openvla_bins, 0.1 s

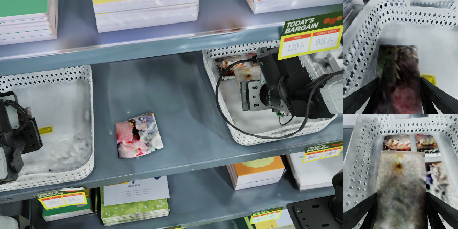R 206 -57 837, -13 -15 98, 98 -14 11, 71. L -354 38 796, -25 -21 95, 95 -25 20, 60. Camera 695, 0 -62 -79

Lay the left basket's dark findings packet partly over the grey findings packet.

128 124 115 135 134 137 177 128 128 128 128 128 128 143
